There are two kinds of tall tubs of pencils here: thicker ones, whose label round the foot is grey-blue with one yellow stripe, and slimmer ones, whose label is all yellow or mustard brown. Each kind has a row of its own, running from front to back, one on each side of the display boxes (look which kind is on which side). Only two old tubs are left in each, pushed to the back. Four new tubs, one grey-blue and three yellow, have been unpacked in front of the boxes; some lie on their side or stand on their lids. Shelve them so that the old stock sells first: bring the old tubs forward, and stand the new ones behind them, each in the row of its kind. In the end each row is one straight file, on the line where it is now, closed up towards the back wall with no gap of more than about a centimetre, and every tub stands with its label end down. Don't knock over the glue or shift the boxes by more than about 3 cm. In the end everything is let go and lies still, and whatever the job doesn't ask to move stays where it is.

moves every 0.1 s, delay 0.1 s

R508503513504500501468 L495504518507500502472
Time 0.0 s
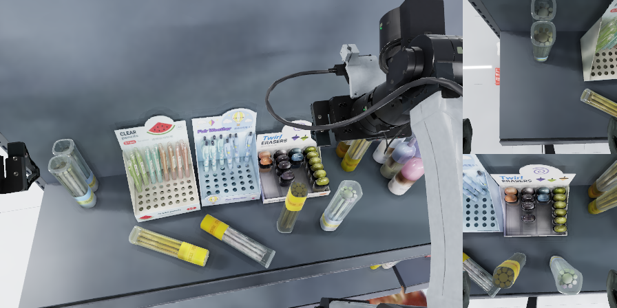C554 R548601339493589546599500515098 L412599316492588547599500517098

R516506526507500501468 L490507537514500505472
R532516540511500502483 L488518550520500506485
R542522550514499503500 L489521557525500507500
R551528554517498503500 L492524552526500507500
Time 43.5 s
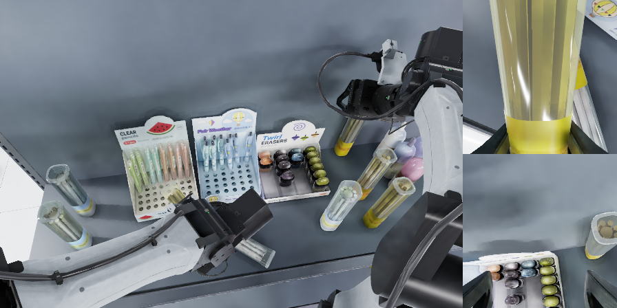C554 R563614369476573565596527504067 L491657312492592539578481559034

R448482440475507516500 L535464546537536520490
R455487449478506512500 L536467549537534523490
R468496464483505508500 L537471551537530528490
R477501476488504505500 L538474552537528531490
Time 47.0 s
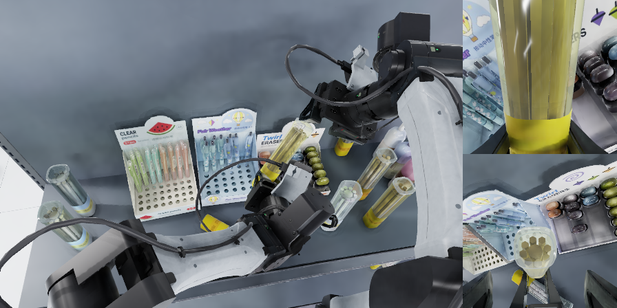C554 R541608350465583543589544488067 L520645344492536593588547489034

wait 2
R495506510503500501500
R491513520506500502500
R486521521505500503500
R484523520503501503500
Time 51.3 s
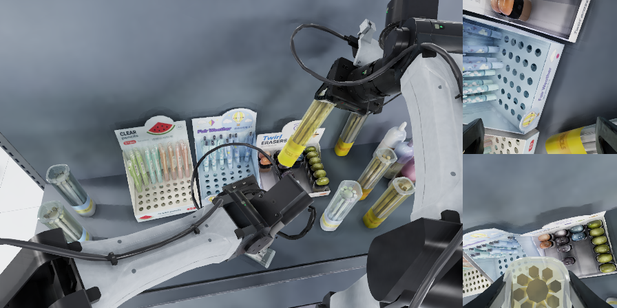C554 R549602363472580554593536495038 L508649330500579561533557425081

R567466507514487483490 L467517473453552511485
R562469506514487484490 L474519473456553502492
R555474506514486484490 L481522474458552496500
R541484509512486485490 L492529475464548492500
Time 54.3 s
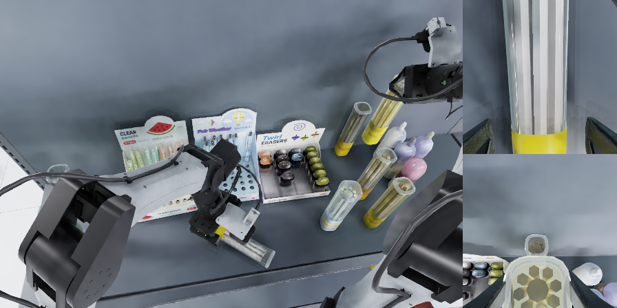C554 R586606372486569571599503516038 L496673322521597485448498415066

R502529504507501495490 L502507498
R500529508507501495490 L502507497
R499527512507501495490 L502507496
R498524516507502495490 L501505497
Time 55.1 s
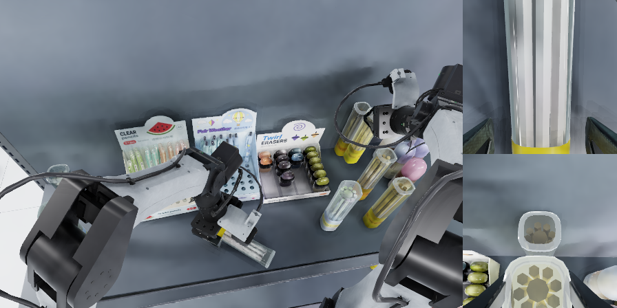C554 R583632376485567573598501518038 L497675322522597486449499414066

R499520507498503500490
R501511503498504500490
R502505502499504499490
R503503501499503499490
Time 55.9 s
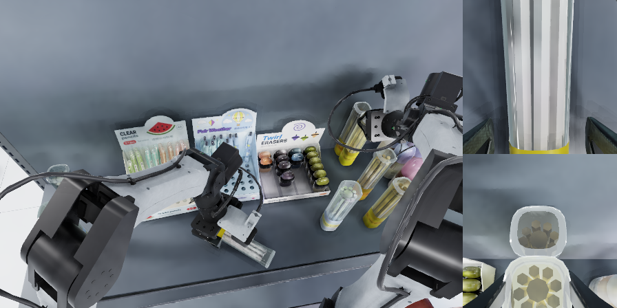C554 R583637379486567573598502518038 L497675321521597486449499414066

hold
hold
hold
hold
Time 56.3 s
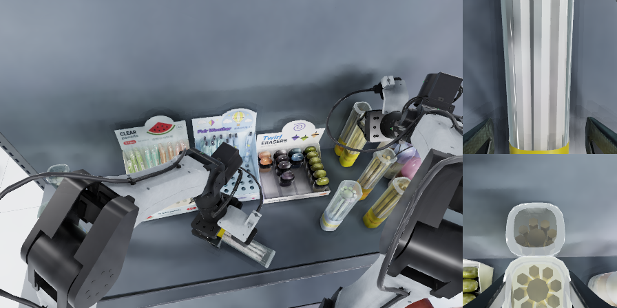C554 R583638379488568572599501515038 L497675321521597486449499414066

hold
hold
R499499499500499500530 L499500500500500501460
R499499499500499500530 L499500500500500501460
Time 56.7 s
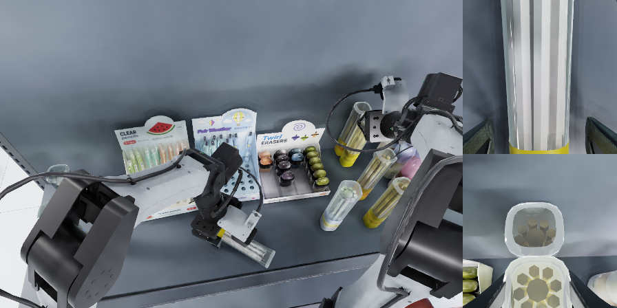C554 R583638379488568572599501515039 L497675321521597486449499414057

R499499499500499500527 L499500500500500501460
L500500500500500500465
L500499500500500500465
L500500500500500500465
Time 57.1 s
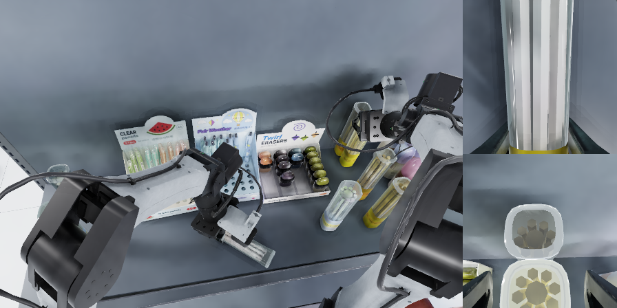C554 R583638379488568572599501515066 L497675321521597486449499414035

hold
R498489492498499502500 L501486499499500500490
R496478485496499504500 L501472498498499500490
R490462477496499509500 L510454505499493494490
R485446472498499512500 L519439514501487487490
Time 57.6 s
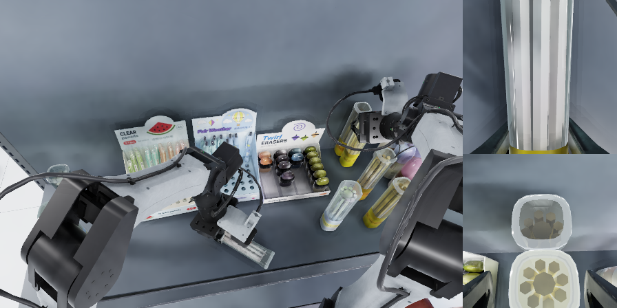C554 R582638377485571569599505516066 L497673321520597484449496414035

R472444460496499520500 L530432524502478476490
R462450450493500528500 L538427530503471468490
R449461440488502537500 L539428535499467462490
R440466434484503543500 L541429539497465459490
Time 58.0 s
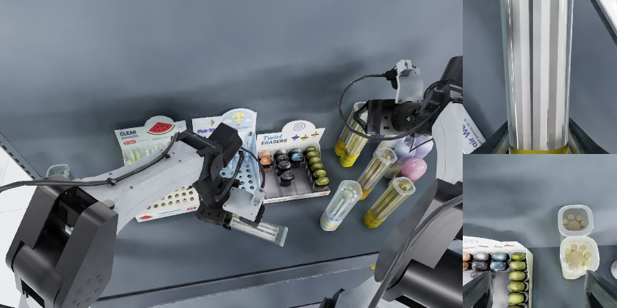C554 R574621367474568568596520517066 L503661326535593489467501406035

R439469436482504545500 L540432537493468458490
R440474439481505546500 L538434534491471459490
R448483449481505541500 L532437527489477464490
R455489458482505536500 L527439522489482468490
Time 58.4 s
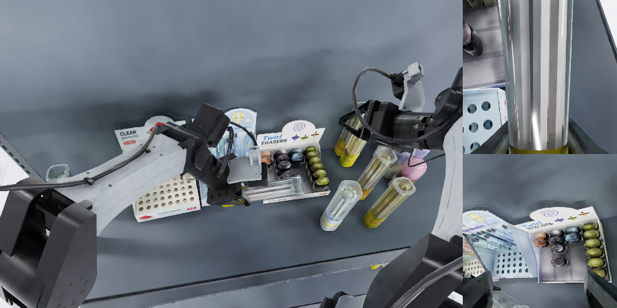C554 R558611350451562562583555510066 L511650335563578498501497400035

R465495473486504526500 L522443519493488475490
R472500485489503519500 L519446517498493481490
R482501492493502512500 L515452515502497485490
R489500496496501508500 L511459513505499488490
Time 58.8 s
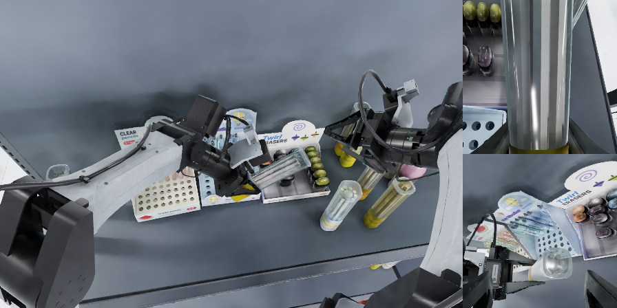C554 R548610342440557557568573499066 L515643338574567500515483402035

R496498498498501505500 L508468509505500490490
R497497499499500504500 L506472508505501491490
R497498498499500503500 L506472508506501491490
R497498498499500503500 L506472508506502491490
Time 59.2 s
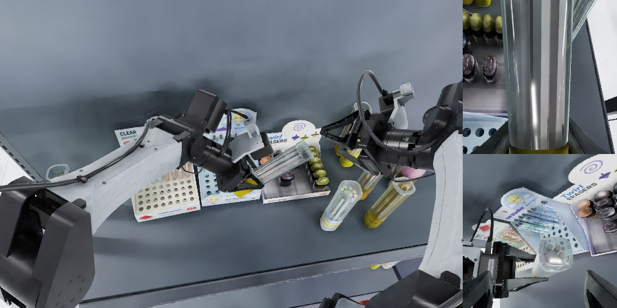C554 R547610341439556556566575497066 L516640339576566500516482403035

R497498498 L505474508507501492490
R498499498 L504478507506501494490
R498499499 L503485504505501496490
R499500499 L501488501503500498490
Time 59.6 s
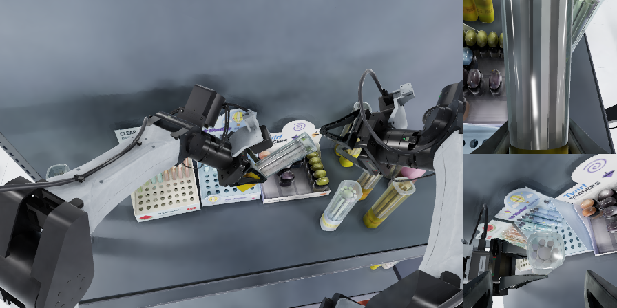C554 R546610341438555556564577496066 L518637341579561501514484402035

L500491500
L499494500
hold
L500502500
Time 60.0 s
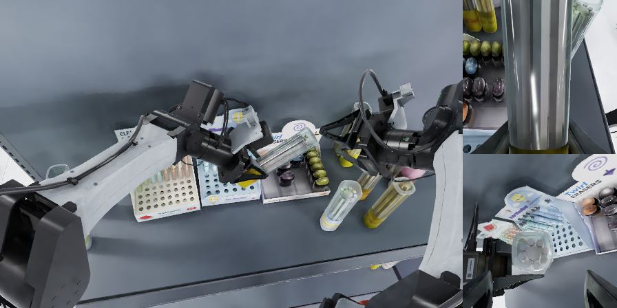C554 R546610341437555556563577496066 L518633341581559503513486402035

L500504500
L500504500
L500504500
L500504500
L500504500
L500503500
L500503500
L500503500
L500503500
L500503500
L499503500
R494502511503500498500 L499503500
R487504522506500496500 L499503500
R480511525504501497500 L500503500
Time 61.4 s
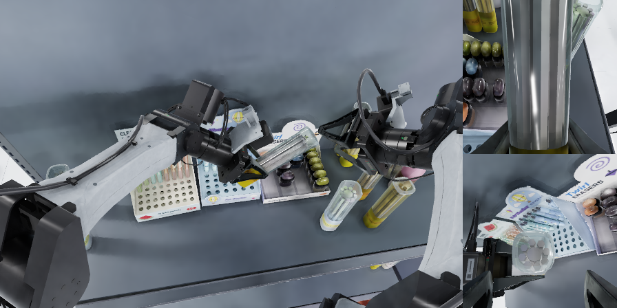C554 R544610342437554555564577498067 L518633341581559503514486402035

R480516524502503498500 L499503500
R488516517498504499500 L500503500
R493515511496505500500 L500503500
R501509508497505499500 L500502500
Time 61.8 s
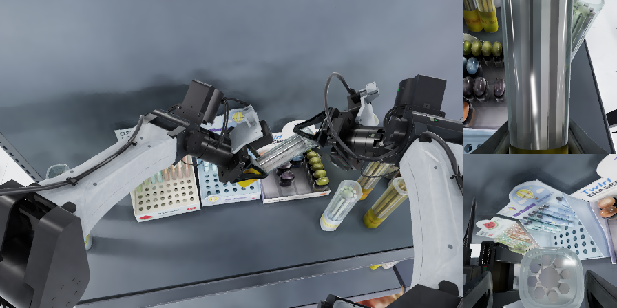C554 R535614346434554553563578500067 L518633341580559503514486402035

R504508506498505498500 L500502500
R505505505499504498500 L500502500
R505504505500503498500 L500502500
R505504504500503498500 L500502500
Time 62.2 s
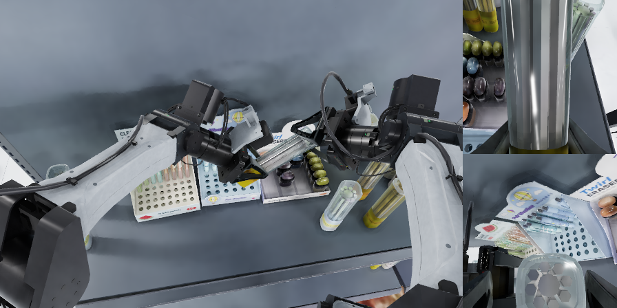C554 R535615347435554553562578497067 L518633341580560503514486402035

R505505504500503498500
R504504503500502498500 L500502500
R503503502
R502500502
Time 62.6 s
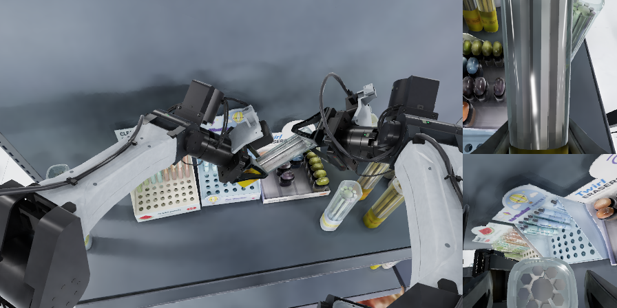C554 R535616347436555554563577496067 L518633341580560503514486402035

hold
hold
hold
hold
R500500500500500500460
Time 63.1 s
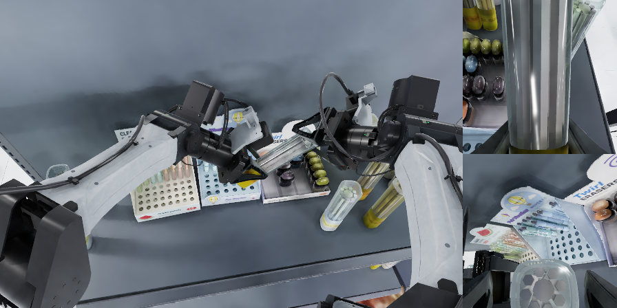C554 R536616348437555554564577496067 L518634341580560503514486402035

R500500500500500500460
R500500500500500500460
R498499499500499501463
R498499499500499501463
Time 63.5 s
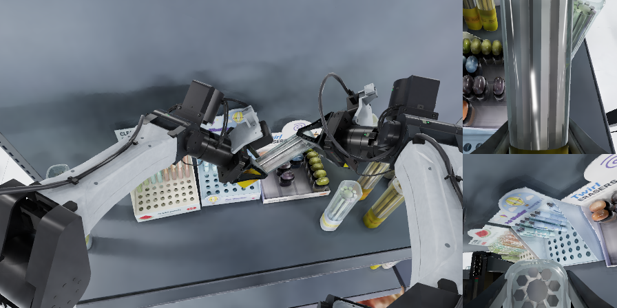C554 R536616348438556555565576495038 L518634342580560503514486402035

R498499499500499501463
R498499499 L500500500500500500540
R498499499 L500500500500500500540
R499499499 L500500500500500500540
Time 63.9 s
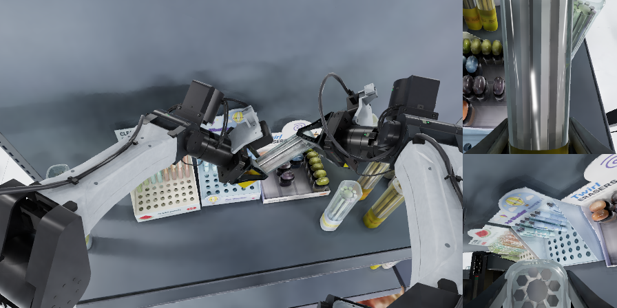C554 R536616348438556555565576495038 L518634342580560503514486402056

L500501499500500500509
hold
hold
hold
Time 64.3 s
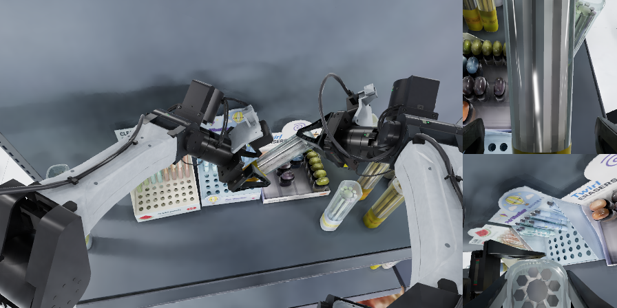C554 R536617348438556554564576495038 L518633342580560503514486402080

hold
L488494498499500501500
L478487496498501501500
L473477496500501502500
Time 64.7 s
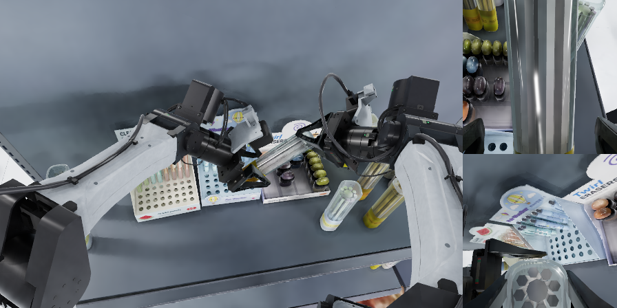C554 R536616347437556554564577496038 L517634342580560503514485402080

L473465498503501501500
R507492501499501499490 L488459498506502500500
R514484501497501498490 L500459497508503500500
R532470507501501489490 L509466497508503501500
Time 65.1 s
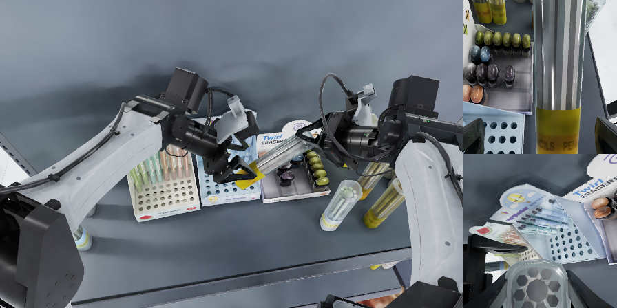C554 R536616348437556553564577495038 L511628344579562505516487402080

R548462512505501481490 L514475496507503502500
R560460514508500470490 L520483495506503503500
R567464513509499463490 L523490495505503504500
R569469511508498458490 L533500494503504504490
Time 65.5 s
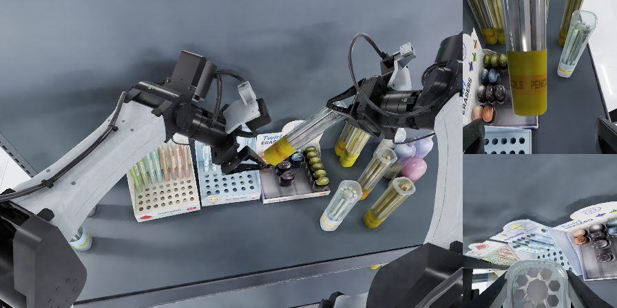C554 R551600355448560560576564501038 L516619344579561507512496401080

R570472510507498457490 L541510492501505505490
R565478509505498458490 L550519486499506505494
R560481508504498460490 L555523482498507505500
R550490509502499465490 L553521481498506504500
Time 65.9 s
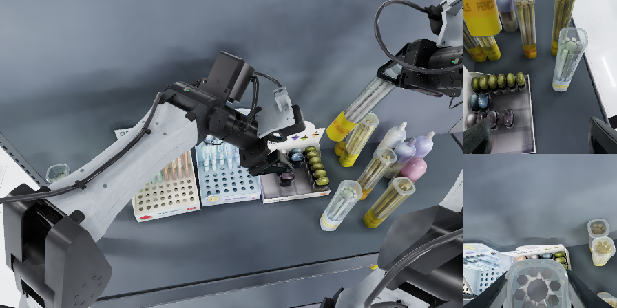C554 R572587361473567569595529509038 L531621340578563502504499400071

R543494512502499469490 L550519483499505502500
R529506511500500479490 L540516487500503501500
R519514511498501487490 L534513492501502501500
R513513508498502492490 L525510497
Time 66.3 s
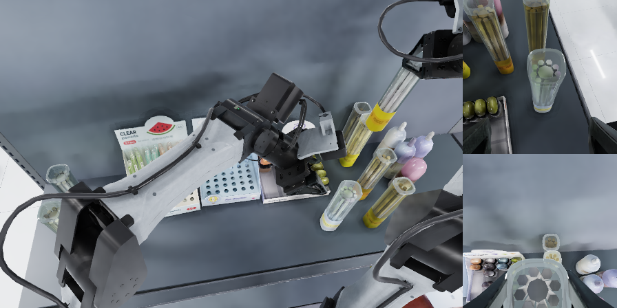C554 R582584365487570571599504514038 L547628332576565494495498400071

R511508506499503494490 L519509500501499500500
R510504505500503494490 L510506502
R509503504500503495490 L506504504
R509503504500503495490 L504503504
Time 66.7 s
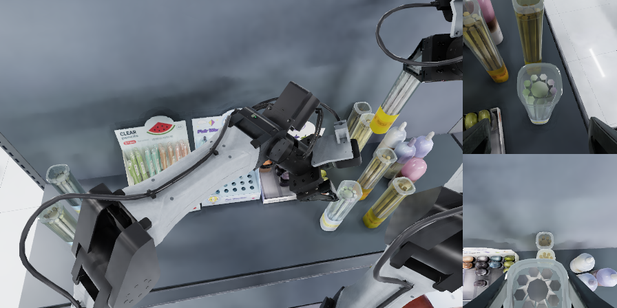C554 R583586365489571570599502514038 L552630331576565494494498400071

R508503503500503496490 L503502504
R506502502500502497490 L503501504
R503500501 L503501503
R501498500 L502501502
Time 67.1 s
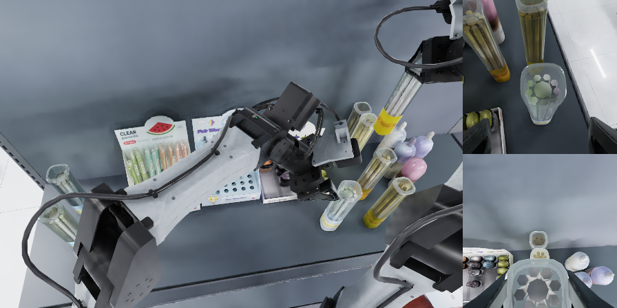C554 R585587366492572569599499512038 L552630332576565495495498400071

R500498500
R499498500
R499498499
R499498499
R499498499
R499498499
R499498499
R499498499
R499498499
R499498499
hold
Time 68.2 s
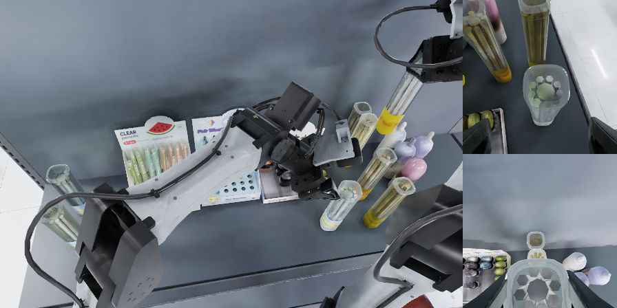C554 R585587366493571570599498511038 L553630332576565495495499400071

hold
hold
hold
hold
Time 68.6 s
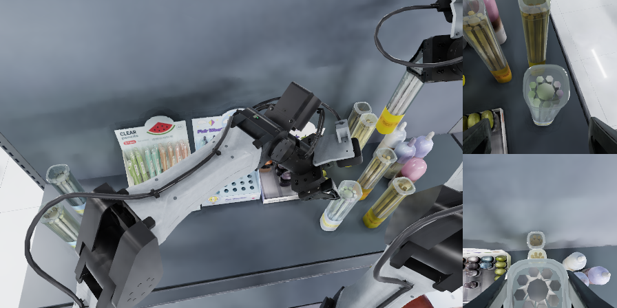C554 R585587366493571570599498511038 L553630332576565495495499400071

hold
R500501502501500499490 L510505498501500499500
R501501504 L520510498502499499500
R502506505502500499490 L527517496
R502510505503500499490 L528522495500498500500
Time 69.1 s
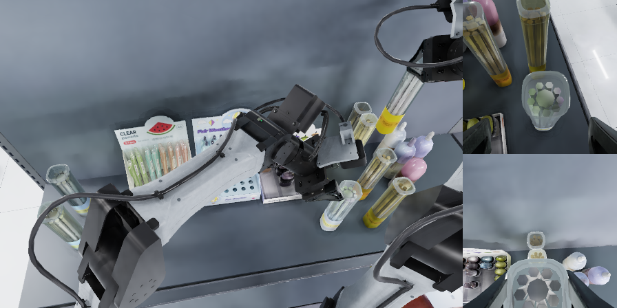C554 R585587366493571570599498511038 L556632331576565496495500400071

R502517505503500499490 L521517498499498501500
R502517505504499498490 L514509501
R503518505505499498490 L507500505
R503519506505499498490 L503496504
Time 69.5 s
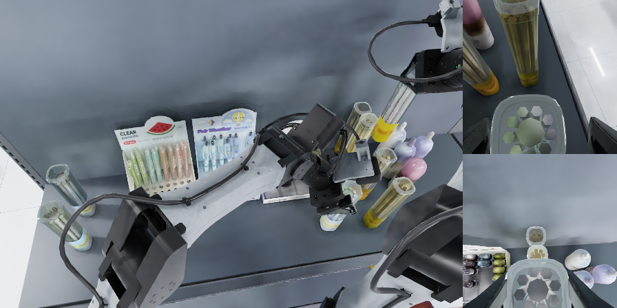C554 R586594366493572569599499511038 L563639328575566494494498400071

R504523505505499498490 L501496505
R504525505505500499490 L500497504
R504528505505500499490 L500498504
R504528505505499499490 L500498504
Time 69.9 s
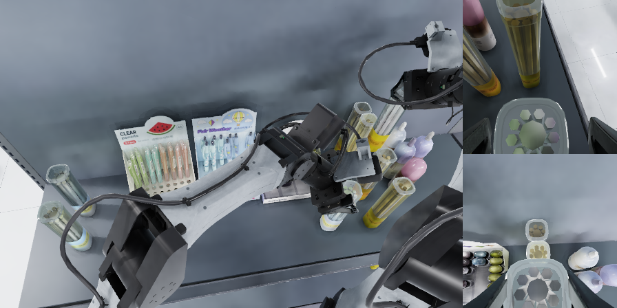C554 R585605367491573568599500512038 L563639329575566495495498400071

R505528506505500499490 L500498503
R505529506505500498490 L500498502
R504529506505500498490
R503528506505500498490
